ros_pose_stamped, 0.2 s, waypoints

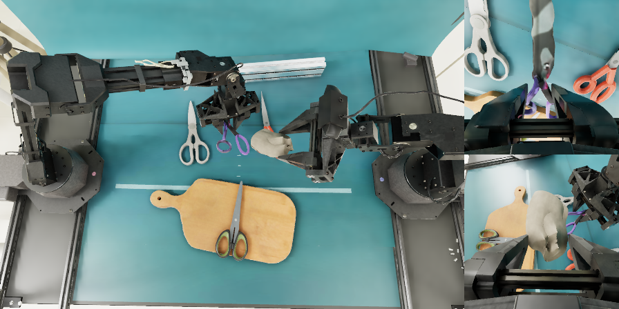R 27 -94 235, 7 83 -56, 99 -14 -8, 52. L 127 26 74, -21 2 -98, 32 -94 -9, 31. Camera -168 2 806, 29 1 -96, 2 -100 -1
right_pose: {position: {x: 0.0273, y: -0.0945, z: 0.2347}, orientation: {x: -0.677, y: -0.565, z: -0.330, w: 0.335}}
right_gripper: {position: 0.0523}
left_pose: {position: {x: 0.1272, y: 0.0263, z: 0.0743}, orientation: {x: -0.980, y: -0.167, z: 0.103, w: 0.028}}
left_gripper: {position: 0.0312}

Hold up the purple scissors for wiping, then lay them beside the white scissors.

right_pose: {position: {x: 0.0304, y: -0.0991, z: 0.2222}, orientation: {x: -0.667, y: -0.626, z: -0.290, w: 0.281}}
right_gripper: {position: 0.0127}
left_pose: {position: {x: 0.1326, y: 0.0188, z: 0.0502}, orientation: {x: -0.995, y: -0.080, z: 0.047, w: 0.026}}
left_gripper: {position: 0.0000}
